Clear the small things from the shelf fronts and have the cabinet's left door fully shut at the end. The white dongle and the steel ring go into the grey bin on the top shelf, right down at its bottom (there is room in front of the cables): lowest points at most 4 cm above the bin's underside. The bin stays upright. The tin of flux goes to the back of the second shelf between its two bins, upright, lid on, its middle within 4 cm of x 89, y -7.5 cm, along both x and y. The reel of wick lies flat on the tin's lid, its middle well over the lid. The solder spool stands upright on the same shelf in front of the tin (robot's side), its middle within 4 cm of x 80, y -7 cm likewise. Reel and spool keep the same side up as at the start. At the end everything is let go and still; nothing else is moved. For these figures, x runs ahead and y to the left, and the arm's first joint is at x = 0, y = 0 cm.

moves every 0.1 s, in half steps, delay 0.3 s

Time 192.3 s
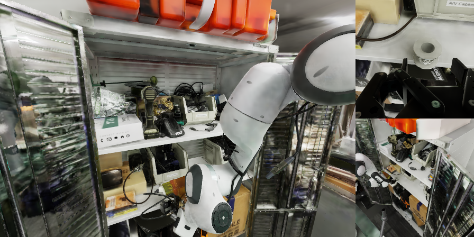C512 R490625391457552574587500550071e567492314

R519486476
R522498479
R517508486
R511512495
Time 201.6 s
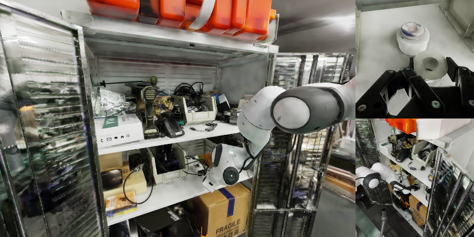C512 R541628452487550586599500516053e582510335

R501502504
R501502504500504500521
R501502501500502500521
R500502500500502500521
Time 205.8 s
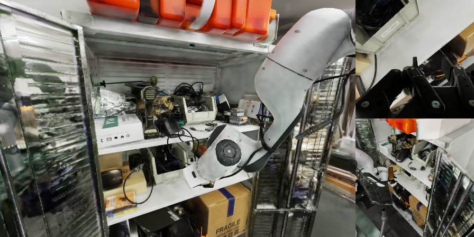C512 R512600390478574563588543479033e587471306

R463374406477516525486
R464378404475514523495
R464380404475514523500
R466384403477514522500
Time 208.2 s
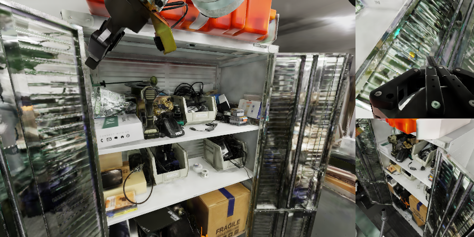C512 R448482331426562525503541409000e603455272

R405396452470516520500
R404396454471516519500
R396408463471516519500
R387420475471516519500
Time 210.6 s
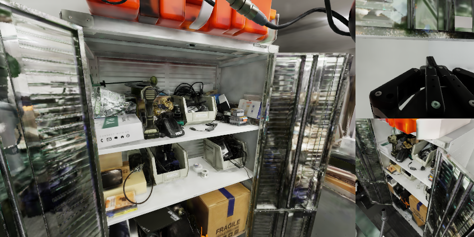C512 R407449320411540522476500403000e569472284

hold
hold
hold
R474510505
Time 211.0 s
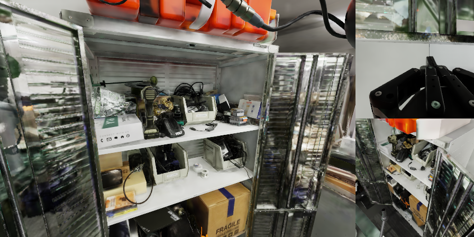C512 R407449320412541522476500403000e567474284

R447522511
R443534513
R443544513
R460552510
R477550505
R490536501
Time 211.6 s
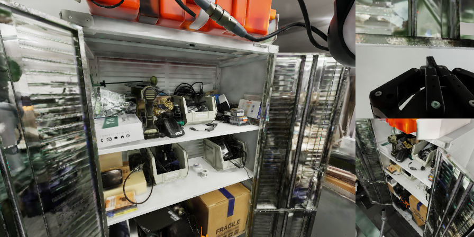C512 R402454321412543522475500403000e563478285

R497540500
R510540496
R519540491
R533542485500498494500
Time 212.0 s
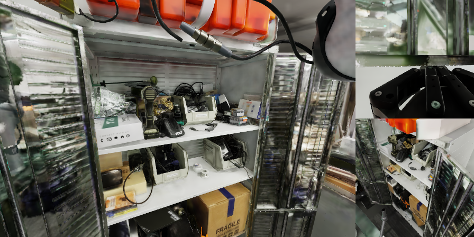C512 R398457322411540522476500403000e561481286

R543544478499498493500
R554544473499498490500
R563546468497498489500
R579550461495498483500
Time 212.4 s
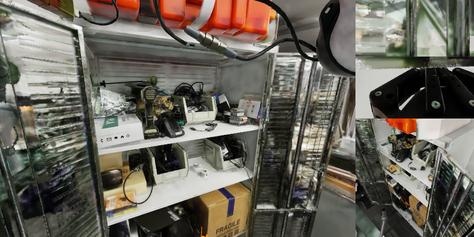C512 R399457322410537522476500403000e563478286

R592552454494498476500
R609554452491498470500
R621556454488500464500
R611558460491500467500
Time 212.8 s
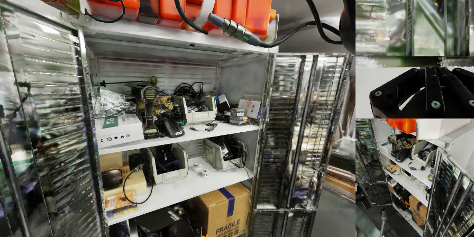C512 R405457319411539522476501403000e570472284

R618558468491500464500
R624560473491502464500
R615560476492500466500
R621558482491502464500
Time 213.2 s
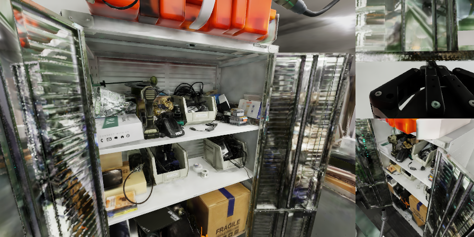C512 R416457314415549521475500403000e580464281

R626556485491502464500
R622554489491502464500
R627552498491502464500
R630550503491504464500
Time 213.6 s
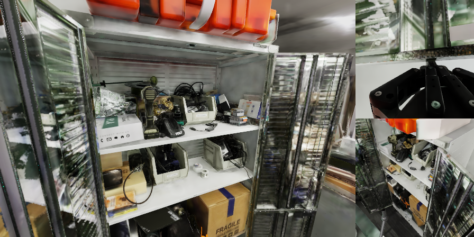C512 R428458313422559522473499404000e588460277

R633546512492504466500
R632542520491506467500
R634538527489506469500
R632534532489508469500
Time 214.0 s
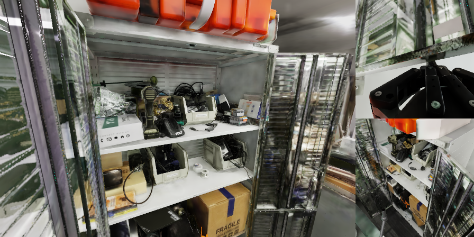C512 R442459314432570521469499405000e595457275

R628530541489508471500
R622526547491510473500
R618522551489510474500
R610516555492510480500
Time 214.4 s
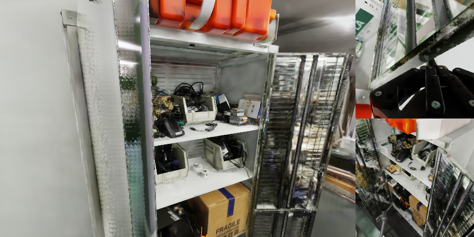C512 R457461318443579522464500407000e601455273

R603508559493510487500
R598504559495510491500
R593506560499510501500
R592508562503512509500
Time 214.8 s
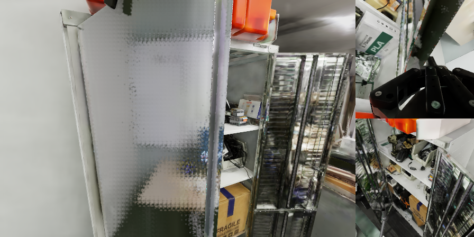C512 R471462327454585523456501410000e605454272

R593514563507512516500
R592518570512514522500
R590522574515516524500
R587528577516516526500
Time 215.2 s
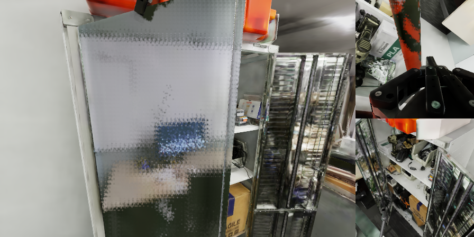C512 R482460336455585527449500414000e610454270

R581536580519516526500
R576542583522516529500
R569544575522514526500
R564546579522514526500
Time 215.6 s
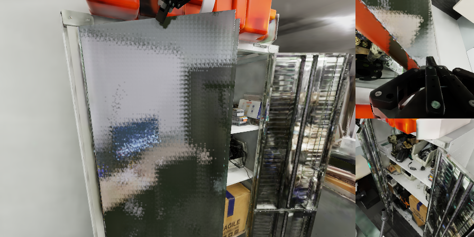C512 R491461348448577537442500419000e620453264

R562546582525514526500
R555544581525512523500
R552544586525514523500
R547544590525514520500
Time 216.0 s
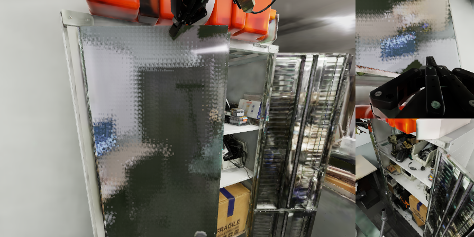C512 R496464360441565548436498423000e626454260

R541536569519510515500
R534534567518510513500
R524530569515510513500
R511524570512508510500
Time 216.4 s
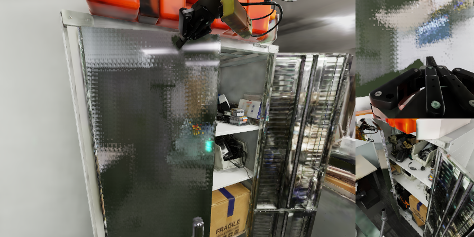C512 R501469372438554558431499427000e627454260

R502524569508506506500
R503518555507506504500
R500510552506504503500
R497504549506504503500
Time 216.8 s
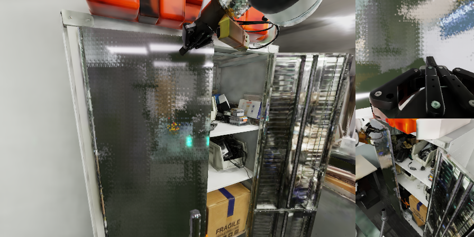C512 R502472380438548562429499429000e625454262

R496500548506504503500
R499500540506502503500
R499500537506502503500
R499500537506502503500
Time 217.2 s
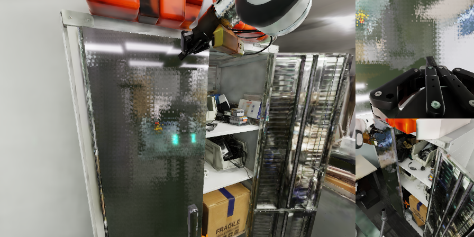C512 R501473385439548563428499430000e622453265

R499500540506502503500
R499502542506502503500
R497502544506502503500
R497502544506502503500
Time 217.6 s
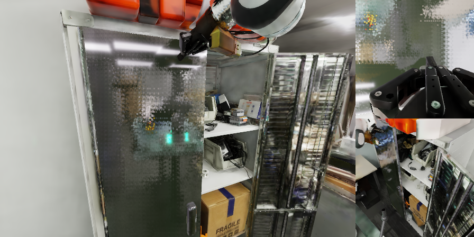C512 R500473387439548563428499431000e620453267

R500500500500500500500
hold
hold
hold
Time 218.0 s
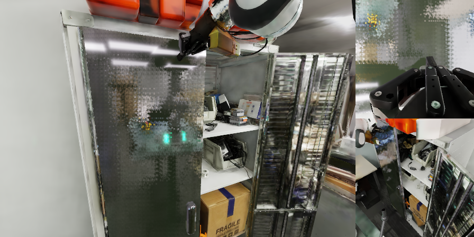C512 R500473388439548563428499431000e620453267

R504506502
R504506502
R504504502
R504504502
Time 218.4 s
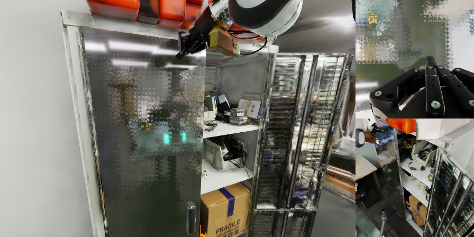C512 R499473388439548563428499431000e620453267

R504504502
R504504502
R503504503
R519500476500500500540
R534494451500500500540
R555486434500500500540
R571476418500500500540
R580472413500500500540
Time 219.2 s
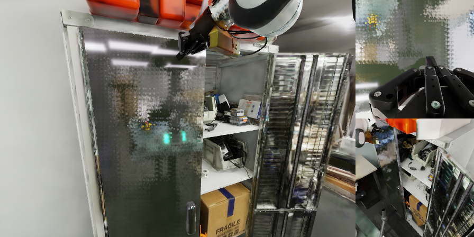C512 R500473387439548563428499431011e621453266

R577476416500500500540
R567482425500498500540
R547492442500498500540
R537496451500498500531
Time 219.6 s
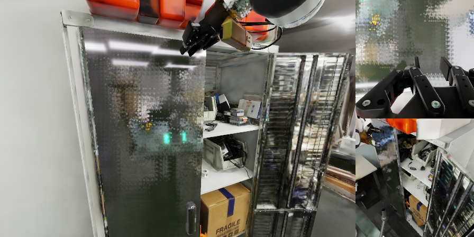C512 R508469379439548564427499431047e628454260

R529498458500498500522
R528498463500498500513
R526496464
R525496465
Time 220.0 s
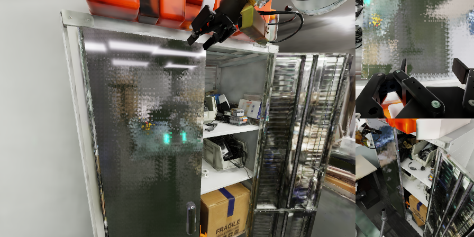C512 R514467374439548564427499431082e635456254

R522496465
R522496465
R521496467
R518496469e516512471
